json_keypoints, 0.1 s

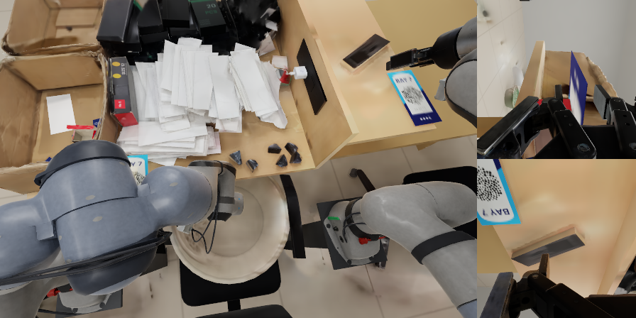R 349 -507 395, 48 -1 -87, -1 100 -2, 88. L 162 274 56, 17 98 0, 1 0 100, 40. Camera -12 0 852, 33 -9 -94, -15 -99 5
{"right": {"points": [290.6, -505.5, 500.1, 349.0, -561.1, 396.2, 348.3, -453.2, 394.1]}, "left": {"points": [141.0, 155.5, 55.8, 162.1, 273.6, 85.9, 161.7, 273.7, 25.9]}}

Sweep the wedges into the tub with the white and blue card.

{"left": {"points": [141.0, 154.8, 57.4, 162.1, 273.0, 85.4, 161.8, 272.9, 29.1]}}
